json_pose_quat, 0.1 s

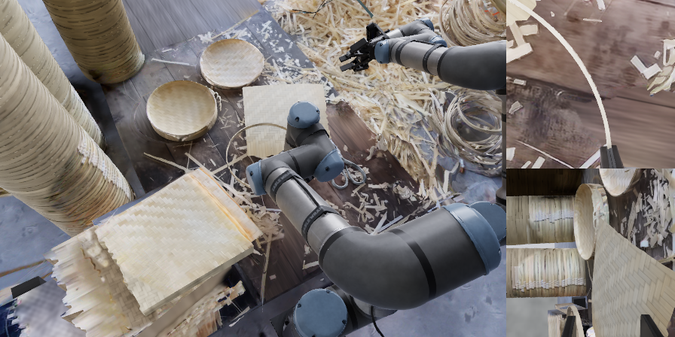R 700 -303 168, 17 95 -26, -5 -26 -96, 49. L 386 85 137, 0 0 -100, -97 -25 0, 2. Camera -120 488 1216, 47 -25 -85, -47 -88 0
{"right": {"position": [0.700, -0.303, 0.168], "rotation": [0.605, -0.791, 0.071, -0.051], "gripper": 0.049}, "left": {"position": [0.386, 0.085, 0.137], "rotation": [0.001, -0.790, 0.614, -0.001], "gripper": 0.002}}

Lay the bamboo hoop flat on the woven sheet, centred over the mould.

{"right": {"position": [0.699, -0.303, 0.168], "gripper": 0.050}, "left": {"position": [0.487, 0.029, 0.129], "rotation": [0.001, -0.676, 0.737, -0.001], "gripper": 0.000}}
